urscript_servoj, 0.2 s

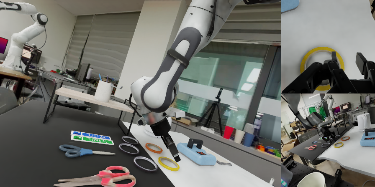R joints 31 35 -22 -123 -28 125 -34, 452 -58 62, -29 -65 -71, -92 40 0, 40. Camera 50 397 264, 88 -47 0, -44 -84 30
servoj([0.5488, 0.6057, -0.3826, -2.1482, -0.4964, 2.1748, -0.5873])
rq_move(141)

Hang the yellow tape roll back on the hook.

servoj([0.5429, 0.6354, -0.3747, -2.1384, -0.4925, 2.1927, -0.5751])
